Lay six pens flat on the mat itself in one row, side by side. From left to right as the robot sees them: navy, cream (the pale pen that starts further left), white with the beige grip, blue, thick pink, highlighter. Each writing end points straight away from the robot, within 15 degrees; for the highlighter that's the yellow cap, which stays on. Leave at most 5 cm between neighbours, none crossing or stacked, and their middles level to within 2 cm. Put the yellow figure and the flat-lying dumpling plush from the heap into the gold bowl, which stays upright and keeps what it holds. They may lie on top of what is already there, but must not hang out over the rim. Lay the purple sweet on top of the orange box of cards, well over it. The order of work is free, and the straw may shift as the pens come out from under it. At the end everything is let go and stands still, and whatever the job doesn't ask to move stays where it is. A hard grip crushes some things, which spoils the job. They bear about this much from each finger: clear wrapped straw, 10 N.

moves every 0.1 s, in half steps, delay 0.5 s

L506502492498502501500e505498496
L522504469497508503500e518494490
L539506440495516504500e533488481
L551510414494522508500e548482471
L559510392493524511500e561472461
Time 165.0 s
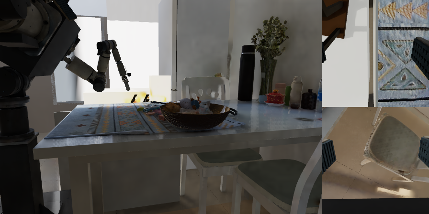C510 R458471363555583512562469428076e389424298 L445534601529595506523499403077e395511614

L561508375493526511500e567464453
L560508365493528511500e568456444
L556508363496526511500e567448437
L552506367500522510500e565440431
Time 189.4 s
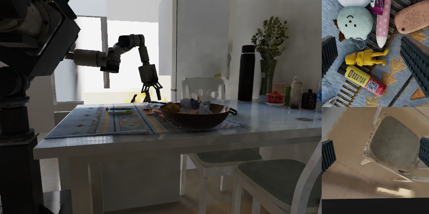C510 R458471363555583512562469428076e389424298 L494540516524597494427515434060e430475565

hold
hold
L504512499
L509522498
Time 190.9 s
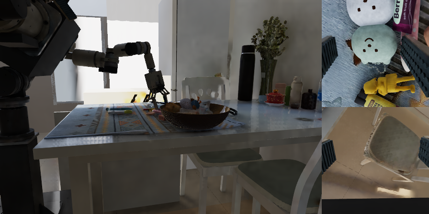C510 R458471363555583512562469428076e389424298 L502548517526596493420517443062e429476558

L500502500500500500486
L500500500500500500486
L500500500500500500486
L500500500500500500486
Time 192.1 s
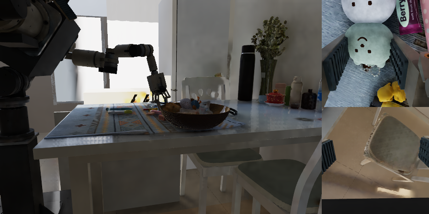C510 R458471363555583512562469428076e389424298 L503551517525596491417517447036e429476557

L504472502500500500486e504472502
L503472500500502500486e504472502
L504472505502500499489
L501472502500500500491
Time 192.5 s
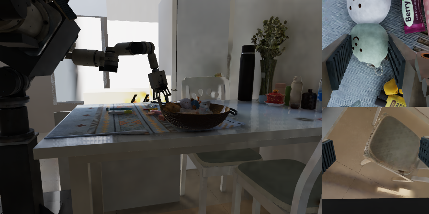C510 R458471363555583512562469428076e389424298 L504546519525596491417517448030e429473557

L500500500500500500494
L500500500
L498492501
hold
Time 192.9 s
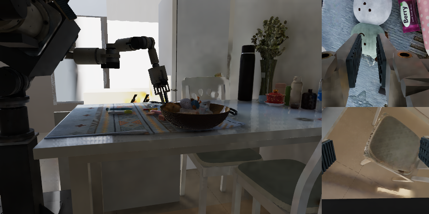C510 R458471363555583512562469428076e389424298 L505540519525596491416517448010e430469558

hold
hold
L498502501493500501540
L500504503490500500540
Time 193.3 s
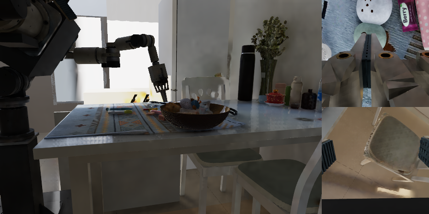C510 R458471363555583512562469428076e389424298 L505539519525596491416517448000e430468558

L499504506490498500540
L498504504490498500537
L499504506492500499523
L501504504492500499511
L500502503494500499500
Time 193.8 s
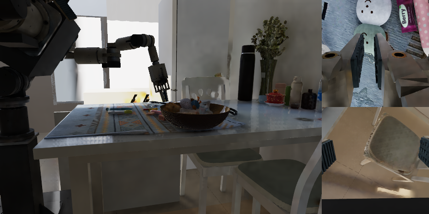C510 R458471363555583512562469428076e389424298 L505539519525596487416515447029e430469562

L498502501494500499500
L500504503493500501500
L499504506493500501500
L498502504492500499500
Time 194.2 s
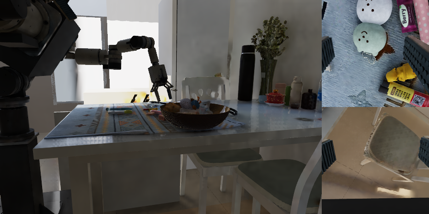C510 R458471363555583512562469428076e389424298 L505540520525595481417511446066e431471569

L500504503492498499500
L500504503493498501500
L498502504493500501500
L500502503492500499500
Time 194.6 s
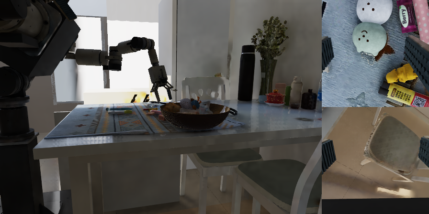C510 R458471363555583512562469428076e389424298 L505540521525594476417509446066e431472573

hold
hold
hold
hold
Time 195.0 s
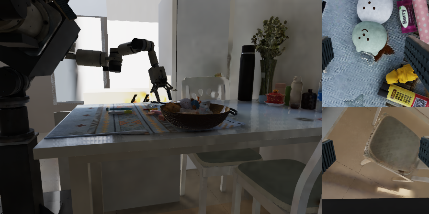C510 R458471363555583512562469428076e389424298 L505540521526592470417505444066e430475578

hold
hold
L503512497498498501500
L506522492497496503500
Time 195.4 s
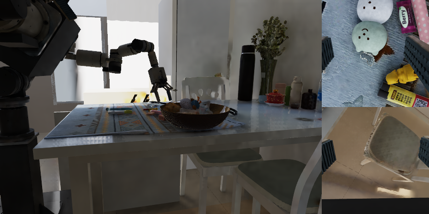C510 R458471363555583512562469428076e389424298 L505541521526591468417504444066e430476579

L506526492495494504500
L506526492495494504500
L506524492497494503500
L505520493497496503500
L503516495
L503512495
L503512495
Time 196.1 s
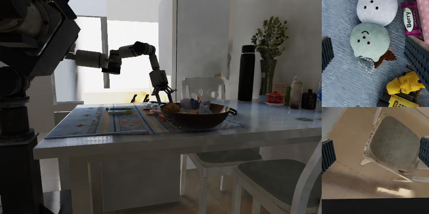C510 R458471363555583512562469428076e389424298 L506546520525591467420501441066e429478576

L503512495
L500508497500500500493
L499502498500500500493
L500500500500500500486
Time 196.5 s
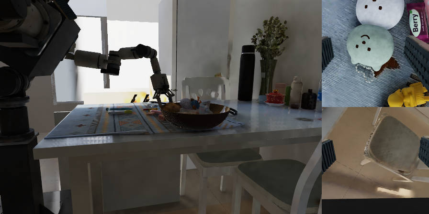C510 R458471363555583512562469428076e389424298 L507550519525591466421499439066e429479573

L500500500500500500486
L500500500500500500486
L500500500500500500486
L500500500500500500486
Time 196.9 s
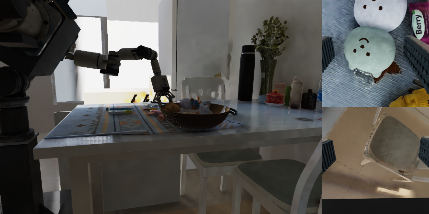C510 R458471363555583512562469428076e389424298 L508551518525591466421499439060e429479571

L500500500500500500486
L500500500500500500486
L500500500500500500493
L500500500500500500493
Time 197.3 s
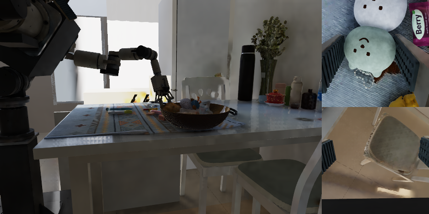C510 R458471363555583512562469428076e389424298 L508551518525591466421499439041e429479571

L500492500500500500493
L500484500
L499478498
L496474498
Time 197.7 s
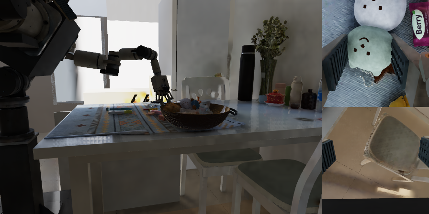C510 R458471363555583512562469428076e389424298 L508551518525591466421499439037e429479571

L497472500
L497472500
L497472500
L497472500
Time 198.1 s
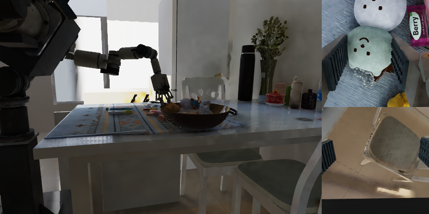C510 R458471363555583512562469428076e389424298 L507548518525591466421499439037e429478572

L496474498
L497478500
L498488501
hold
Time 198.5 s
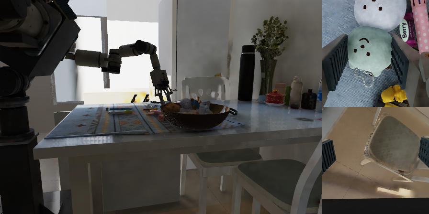C510 R458471363555583512562469428076e389424298 L506542518525591466421499439037e430475574

hold
hold
L483494483500510500490e500496500
L439480444500538500490e501490502
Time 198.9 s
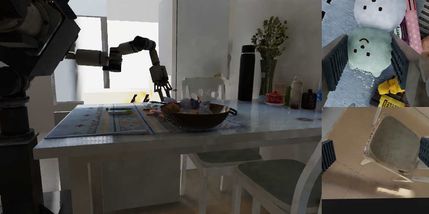C510 R458471363555583512562469428076e389424298 L506538518525591466421499439037e430473576

L389466418500568500490e502482506
L360460418500582500490e504478507
L367464438500576497490e502480506
L414478467500548497490e502486506
L470492491500516500490e501494502
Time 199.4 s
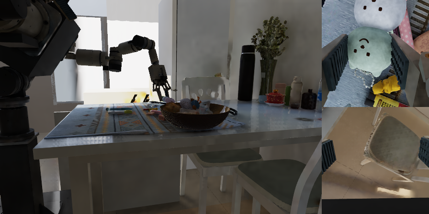C510 R458471363555583512562469428076e389424298 L499536512520591463413499451037e431472576

L496498498
hold
hold
hold
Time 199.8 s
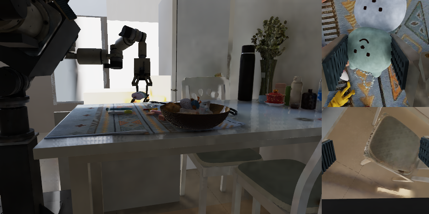C510 R458471363555583512562469428076e389424298 L473529498499591458400500502036e431469577

R503498500e503494503
R511494507498502501500e506476511
R523488515495502504500e513452525
R533484522494502505500e523434538
R545482533491502505500e536422553
R556486550491500505500e553412568
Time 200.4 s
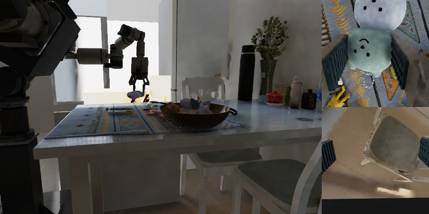C510 R458471363555583512562469428076e389422300 L472529498498591458400499502036e431468578

R565496566489496506500e568414584
R570510585488492507500e587418600
R572526607491488508500e602432615
R567546629492484509500e614450626
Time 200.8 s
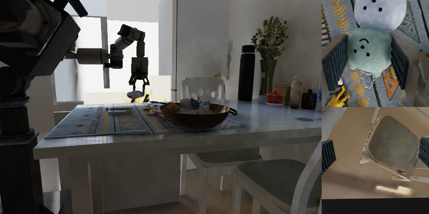C510 R466467368553585507562467429076e395410308 L472529498498591458400499502036e431468578

R553568650493480511500e623472637
R535588665499476514500e620498640
R511604674503474516500e614522639
R484612676504474517500e603542635
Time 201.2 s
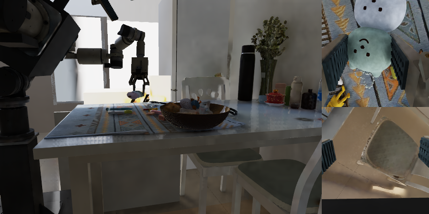C510 R482469388549587504568466435076e413394329 L472529498498591458400499502036e431468578

R459614674508474519500e588556630
R437610666512476521500e569566616
R423598649512480521500e555568602
R418580627511482520500e538564585
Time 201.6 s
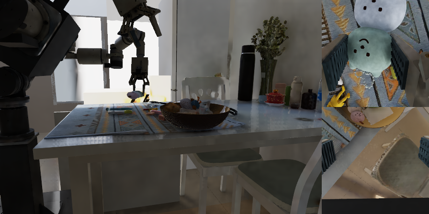C510 R490487424539591512581472448076e438392358 L472529498498591458400499502036e431468578

R423562602511486517500e526554567
R439542571510490512500e515540547
R465522539505496509500e507522525
R487508513e503510510
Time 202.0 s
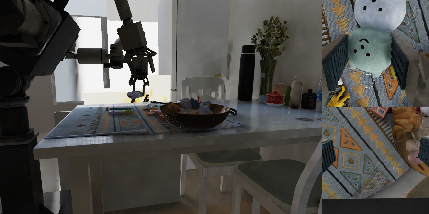C510 R478510461522594525592489463076e454404383 L472529498498591458400499502036e431468578

R497502503
hold
hold
hold
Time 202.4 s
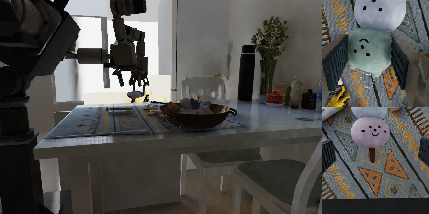C510 R465520478510594533595501469076e459413395 L472529498498591458400499502036e431468578

R501512504500498500500
R504522507
R504526507499498498500
R504526507499496498500
R504526507
R504526507
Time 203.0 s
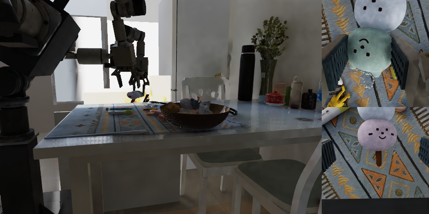C510 R465521478509594533595501470076e459415397 L472529498498591458400499502036e431468578

R502518506500498500500
R501512504
R501512504
R501514504
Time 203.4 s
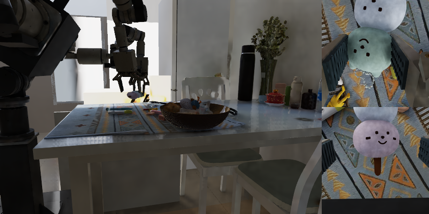C510 R466526480509594533596500471076e460418399 L472529498498591458400499502036e431468578

R501514504
R501506502500500500493
R500502500500500500493
R500500500500500500486
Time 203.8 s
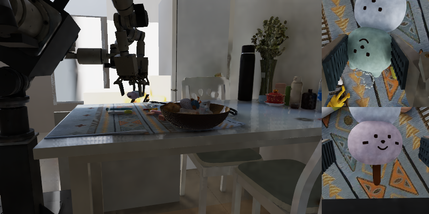C510 R466530481509594533596500472076e461421401 L472529498498591458400499502036e431468578

R499500498500500500486
R500500500500500500486
R500500500500500500486
R500500500500500500486
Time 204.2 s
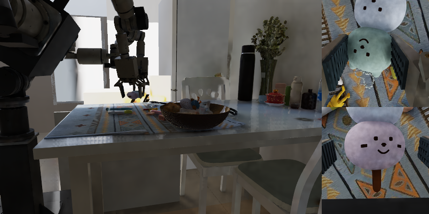C510 R467531482509594533596500472071e462422402 L472529498498591458400499502036e431468578

R500500500500500500486
R500500500500500500486
R500500500500500500486
R500500500500500500486
